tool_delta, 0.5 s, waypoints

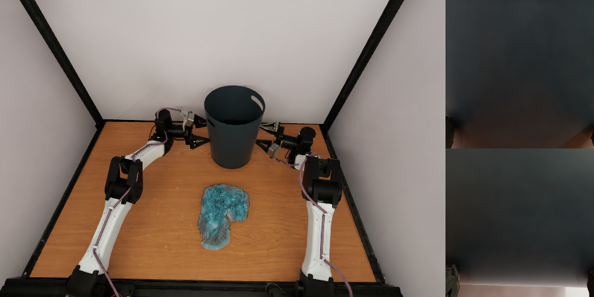R 166 682 625, -95 -4 31, 6 -100 4, 90. L -55 676 631, 100 0 -3, -3 -2 -100, 90. Camera 811, 1 78 63, 100 -1 0

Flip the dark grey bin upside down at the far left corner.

R504515504499501498501 L507504513499499499500
